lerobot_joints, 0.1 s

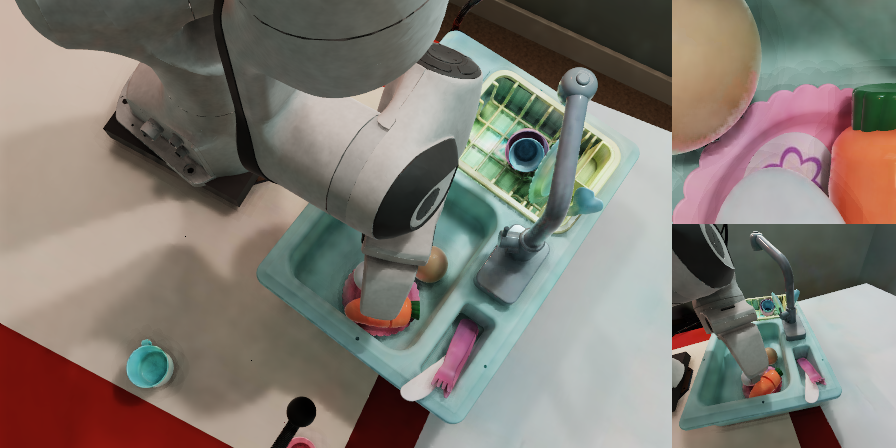R joints -40 5 23 -168 -103 152 109, 260 -90 82, 9 -48 -87, 31 -82 48, 40. Camera 300 -257 828, -14 25 -96, 87 49 0
{"j1.pos": -40.0, "j2.pos": 5.0, "j3.pos": 23.1, "j4.pos": -167.8, "j5.pos": -102.6, "j6.pos": 152.0, "j7.pos": 108.9, "grip.pos": 51}

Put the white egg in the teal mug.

{"j1.pos": -41.5, "j2.pos": -4.1, "j3.pos": 22.2, "j4.pos": -169.8, "j5.pos": -85.5, "j6.pos": 159.9, "j7.pos": 86.7, "grip.pos": 48}
